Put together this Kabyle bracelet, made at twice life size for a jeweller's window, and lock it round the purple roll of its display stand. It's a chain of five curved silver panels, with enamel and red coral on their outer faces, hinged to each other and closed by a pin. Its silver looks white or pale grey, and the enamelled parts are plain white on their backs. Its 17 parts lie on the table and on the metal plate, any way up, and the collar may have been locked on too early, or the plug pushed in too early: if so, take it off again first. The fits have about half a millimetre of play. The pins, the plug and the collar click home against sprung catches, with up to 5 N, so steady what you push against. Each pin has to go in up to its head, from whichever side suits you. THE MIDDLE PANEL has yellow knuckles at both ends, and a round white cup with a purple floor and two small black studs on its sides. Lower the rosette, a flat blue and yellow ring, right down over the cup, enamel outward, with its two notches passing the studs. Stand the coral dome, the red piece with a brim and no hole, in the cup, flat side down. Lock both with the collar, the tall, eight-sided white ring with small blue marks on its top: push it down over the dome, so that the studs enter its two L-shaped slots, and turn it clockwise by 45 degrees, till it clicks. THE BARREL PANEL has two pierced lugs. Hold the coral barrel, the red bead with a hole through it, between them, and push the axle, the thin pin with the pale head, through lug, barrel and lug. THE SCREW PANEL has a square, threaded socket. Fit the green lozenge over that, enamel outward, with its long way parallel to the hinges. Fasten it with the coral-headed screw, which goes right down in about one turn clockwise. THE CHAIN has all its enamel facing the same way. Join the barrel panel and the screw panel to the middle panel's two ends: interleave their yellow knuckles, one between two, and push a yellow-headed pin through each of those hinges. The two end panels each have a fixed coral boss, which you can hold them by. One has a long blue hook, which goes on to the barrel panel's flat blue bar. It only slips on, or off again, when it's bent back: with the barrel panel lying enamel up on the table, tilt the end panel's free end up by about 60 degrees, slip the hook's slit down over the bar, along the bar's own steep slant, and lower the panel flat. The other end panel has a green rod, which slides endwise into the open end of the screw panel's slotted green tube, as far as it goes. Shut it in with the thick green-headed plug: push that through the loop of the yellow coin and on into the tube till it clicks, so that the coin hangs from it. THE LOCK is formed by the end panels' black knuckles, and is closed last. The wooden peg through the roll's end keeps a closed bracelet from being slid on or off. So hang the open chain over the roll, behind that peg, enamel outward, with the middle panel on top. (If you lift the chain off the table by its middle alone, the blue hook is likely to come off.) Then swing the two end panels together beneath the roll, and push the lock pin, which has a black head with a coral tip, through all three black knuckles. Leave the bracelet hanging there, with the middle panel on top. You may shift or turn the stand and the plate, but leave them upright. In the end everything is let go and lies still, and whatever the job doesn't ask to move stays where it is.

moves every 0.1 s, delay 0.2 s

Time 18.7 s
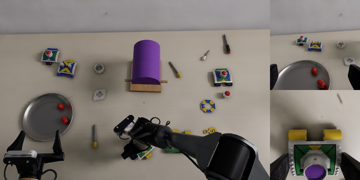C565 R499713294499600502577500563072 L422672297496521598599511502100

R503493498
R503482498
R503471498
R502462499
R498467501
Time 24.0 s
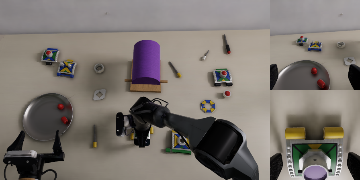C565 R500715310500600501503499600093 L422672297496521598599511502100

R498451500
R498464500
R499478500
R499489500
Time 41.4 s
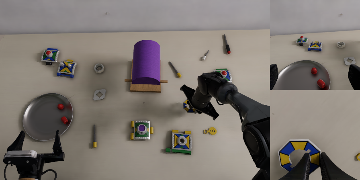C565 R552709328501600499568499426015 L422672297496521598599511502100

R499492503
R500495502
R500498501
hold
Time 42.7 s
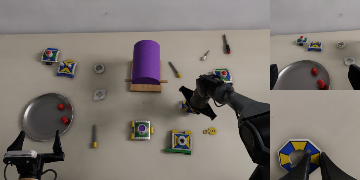C565 R551715330500600501568501426023 L422672297496521598599511502100

R501508497499500499536
R501508497499501499522
R501506497499501500509
R501503498
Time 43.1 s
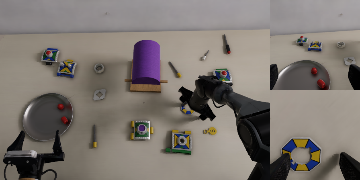C565 R551717329500600501568500426079 L422672297496521598599511502100

R501502499
hold
R500486499
R500470499
R500457499
R500448501
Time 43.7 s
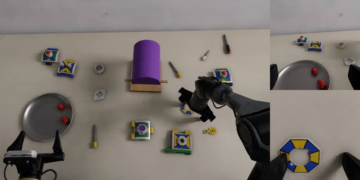C565 R552715329500600500567500426079 L422672297496521598599511502100

R500461503
R500476502
R499488502
R499491502
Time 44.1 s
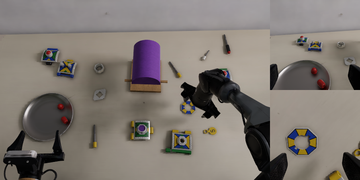C565 R552704328501600500567499426079 L422672297496521598599511502100

R499491503
R499491503
R499493503
R499495502
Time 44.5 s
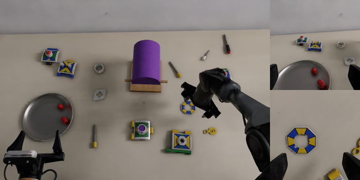C565 R552703329501600500567499426079 L422672297496521598599511502100

R499498501
hold
hold
hold
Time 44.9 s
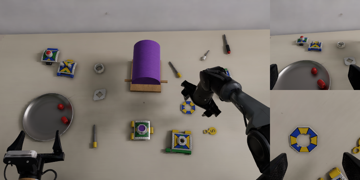C565 R552702329500600500567500426079 L422672297496521598599511502100

R497500504
R495500506
R494501508
R494503506499501499500
R494504505
R494504505
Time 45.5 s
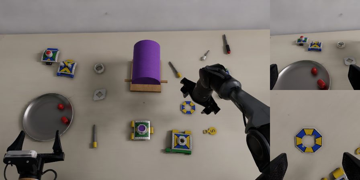C565 R550701332500600502567502426079 L422672297496521598599511502100

R494505504498502499500
R496505502
R498505500
R500505499
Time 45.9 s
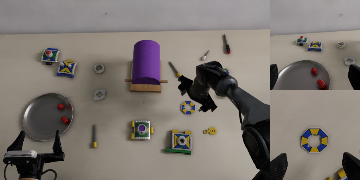C565 R548701334500600502566501425079 L422672297496521598599511502100

R500505498
R500505499
R500504499
R500502499
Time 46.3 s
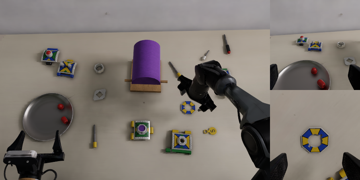C565 R548702334500600501566500425079 L422672297496521598599511502100

hold
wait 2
R501515500
R501530500
R501528500
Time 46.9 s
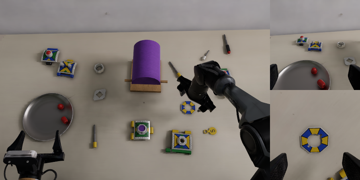C565 R548703333501600500566499424079 L422672297496521598599511502100

R501530500
R501531501
R501529501
R501524500
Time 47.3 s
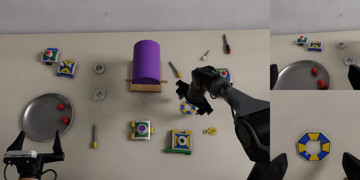C565 R548712333501600499565499424079 L422672297496521598599511502100

R501513500
R502507500
R502503500
R502503499
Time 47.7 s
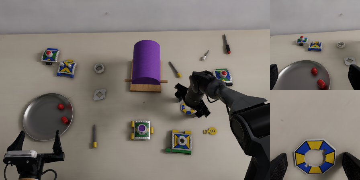C565 R548717333501600499565499424079 L422672297496521598599511502100

R502503499501499500460
R502503499501499500460
R502502499500499500460
R501501499500499500460
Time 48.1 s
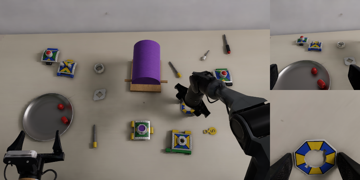C565 R548718333501600500565499424057 L422672297496521598599511502100

R501501500500499500460
R501501499500499500460
R501490499
R500478499
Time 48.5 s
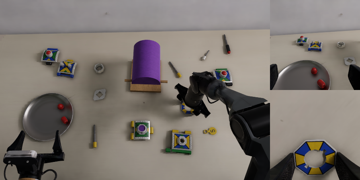C565 R548718333500600500565499424057 L422672297496521598599511502100

R501468499
R500461500
R499469502
R499480503
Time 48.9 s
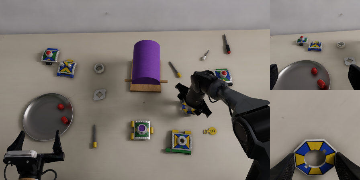C565 R548712332501600499566499425057 L422672297496521598599511502100

R499488503
R499491503
R499491504
R498491504
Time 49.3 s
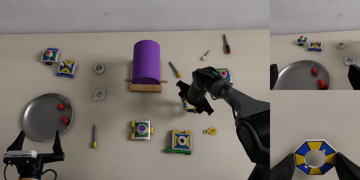C565 R548709332501600499566499425057 L422672297496521598599511502100

R499492503
R499495502
R499498500
hold
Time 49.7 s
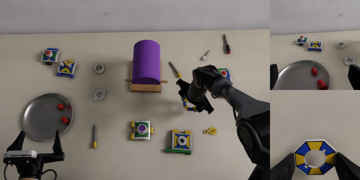C565 R548707333501600500566500425057 L422672297496521598599511502100

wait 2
L507498501496505504500
L514495503491511509500
L520493504488515513500
L521492505487516514500
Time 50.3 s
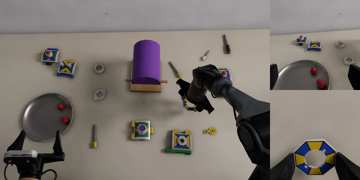C565 R548707333501600500566500425057 L423672297499524597599513497100

L521494505488516515500
L521495505488517516500
L522495505489517516500
L522495506489517516500
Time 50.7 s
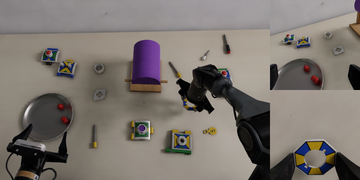C565 R548707333500600500566500425057 L430670298512538592593527477100

L523496506490517517500
L524496506490517517500
L525497506491517517500
L525498507492517517500
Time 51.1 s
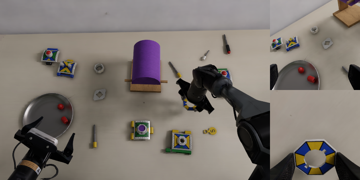C565 R548707333500600500566500425057 L438668300522551583580539455100

L525499507493517517500
L526500506493517517500
L528501505494518518500
L529501504494518518500
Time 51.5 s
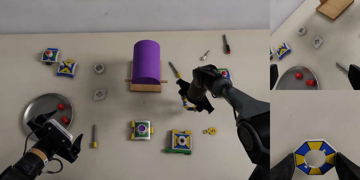C565 R548707333500600500566500425057 L446667302527562574561548437100

L529502504495518518500
L530503503495518518500
R496486500504497501490 L528504502496516516500
R493471501508494502490 L525504501497514514500
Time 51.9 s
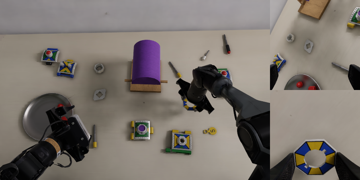C565 R548707333500600500566500425057 L456667303529571564537553424100

R490461500511491503490 L522504501498513513500
R486460496511486503490 L525506500498514514500
R483462492510483502490 L528507499498516516500
R487475492506486500490 L522505499499512512500
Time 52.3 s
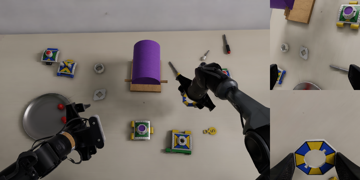C565 R545695335496599512571511430057 L464669303528577558517555418100

R485482491504484499490 L523506497499513513500
R482487490503481498490 L527508496499514514500
R477488490503477498490 L533510494500517517500
R475489491503476497490 L535511493500518518500
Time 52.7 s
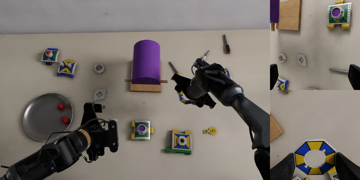C565 R540687332493598518582516445057 L473671302524582552495554416100

R474491492503475497490 L535513490501518518500
R473492492503475497490 L534514489501519518500
R473494491503475497490 L534515487502519518500
R473494491502476497490 L534516485502519518500
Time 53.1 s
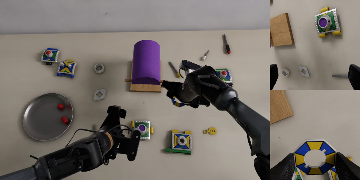C565 R532685329491598518594514468057 L485675299519586547468551420100

R474494490502475497490 L534517483503519518500
R474495490502475497490 L533518481503518517500
R474497488502475496490 L531518479504518517500
R474498488502476496490 L530519478504518517500
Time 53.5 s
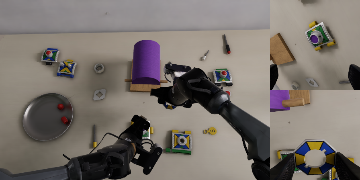C565 R523682325489598518599512495057 L496681293514588546442545431100

R482500491501483497490 L519513485504513513500
R483500491501483497490 L509507493502507508500
R481500490501481497490 L501502499502502504500
R477500487501477497490
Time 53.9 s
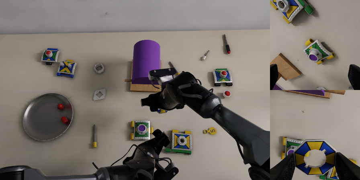C565 R517681322488598517598509516057 L504686287510588546427538443100

R476500485502475496490
R476505484501475495490
R476509483500476495490
R477520484497477492490
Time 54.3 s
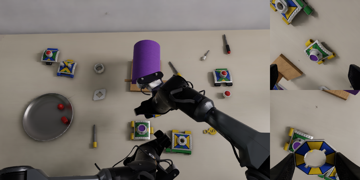C565 R509681317487598515591506540057 L504686288509588547426537444100

R479529486495478490490
R484536488493482490490
R489537491493487491490
R493532493494491492490
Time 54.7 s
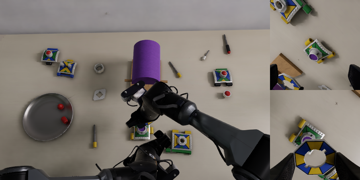C565 R503688312493599508580501560057 L504686288508588547426537444100

R494527495496493494490
R495520496497494495490
R496517497498496497490
R497514499499497499490
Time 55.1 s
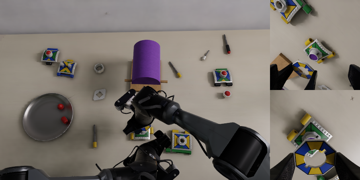C565 R501697310499600502575499566057 L504686288508588547426537444100

R497513500
R498513500
R499515499
R499516498499498499490
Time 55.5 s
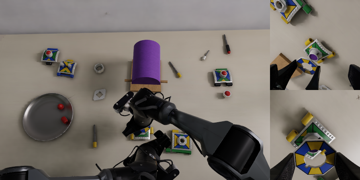C565 R501700310500600501574499567057 L504686288508588547426537444100

R499515499
R499512499
R499509499
R500507498
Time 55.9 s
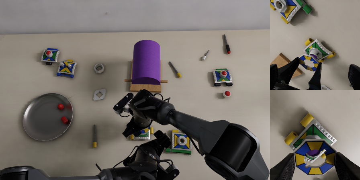C565 R501703310501600501573499568057 L504686288508588547426537444100

R500506498
R500506498
R499506499
R499505499
R500504499
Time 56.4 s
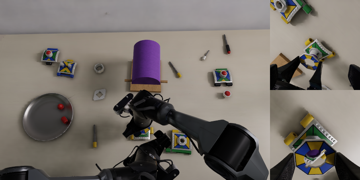C565 R501703310501600501573499568057 L504686288508588547426537444100

hold
hold
hold
hold
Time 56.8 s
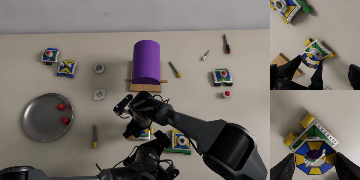C565 R501705310501600501573499569057 L504686288508588547426537444100

R499502500
R499505499
R498508499
R499506499
R499504500
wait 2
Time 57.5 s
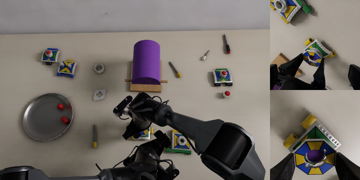C565 R500707309501600501572499569057 L504686288508588547426537444100

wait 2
R500502500
R500505500
R500506500
R500507500
R500508500
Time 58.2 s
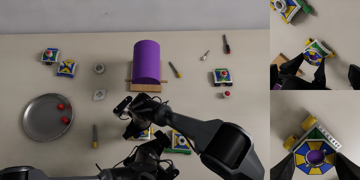C565 R500708309501600501572499569057 L504686288508588547426537444100

R501507500
R501508500
R501510500
R501509500
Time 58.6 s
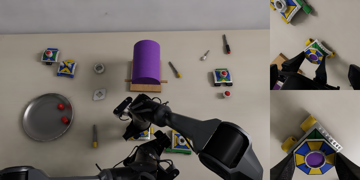C565 R500709310501600501572499569057 L504686288508588547426537444100

R501506500
R501503500
hold
R500500500
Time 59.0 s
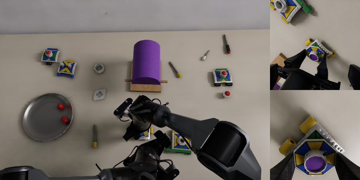C565 R500711309501600501572499569057 L504686288508588547426537444100

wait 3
R500500500500500500524
R500500500500500500524
R500500500500500500520
hold
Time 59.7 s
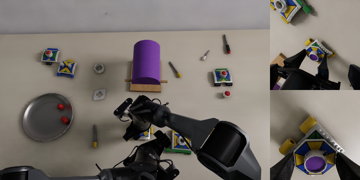C565 R500712309501600501572499569077 L504686288508588547426537444100

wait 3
R500486500
R500472500
R499460500
R499452501
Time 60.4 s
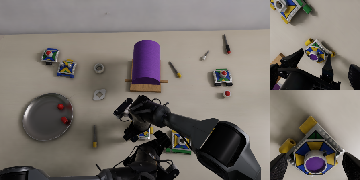C565 R500710309502600500572499569079 L504686288508588547426537444100

R498464501
R499479500
R499489500
R499492500
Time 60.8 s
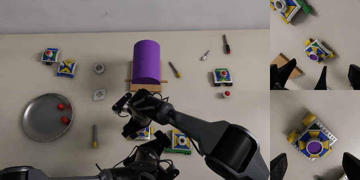C565 R500700310501600501572499569079 L504686288508588547426537444100

R499493501
R498493501
R498493501
R499495500
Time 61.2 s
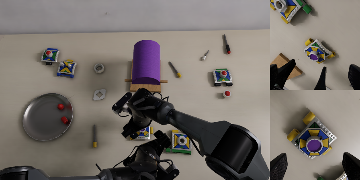C565 R500699309501600501572499569079 L504686288508588547426537444100

R499497500
hold
hold
hold
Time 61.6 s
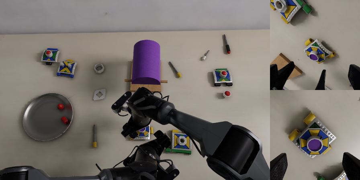C565 R500698310501600501572499569079 L504686288508588547426537444100

hold
R511495509501503501520
R522490518502507502520
R531486525502510503510
R526491520501508502500
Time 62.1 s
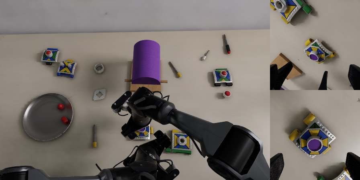C565 R501696311499600502574499568098 L504686288508588547426537444100

R528492518501508502500
R532491518501508502500
R537489521502510503500
R529492515502508502500
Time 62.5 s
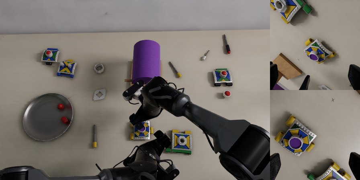C565 R510691318497600505580500560099 L504686288508588547426537444100

R529493513502508503500
R532492514502508503500
R538489518503510503500
R529493514503508502500
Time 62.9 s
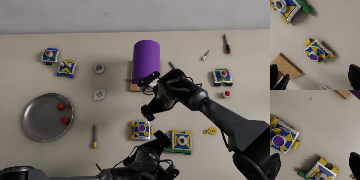C565 R520687323495600507586501552099 L504686288508588547426537444100

R530493512503508503500 L495501508498495499460
R534492511503509503500 L490503515497490498460
R541490513504510503500 L487504520496486498460
R530493510503508502500 L490504515497488498476
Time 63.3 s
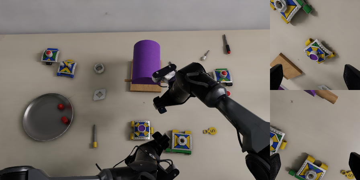C565 R530683327493599511590502543099 L503686289507588547428537442066

R530494503504507502500 L489505514496487498489
R534493497505507502500 L487505516496486497500
R541491495506508503500 L485506518495484497500
R530494497504506502500 L488504514496488498500
